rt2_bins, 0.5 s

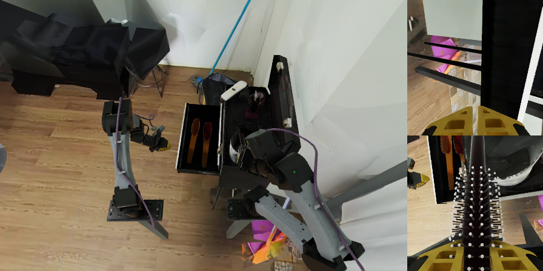R 114 -176 219, 49 20 -85, -21 -92 -34, 13. L 343 141 -111, -6 -86 -50, -3 -50 87, 0. Camera -193 -21 908, 51 -2 -86, -1 -100 1

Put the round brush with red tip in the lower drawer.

0 128 127 128 128 127 129 255 128 128 128 128 128 128 255
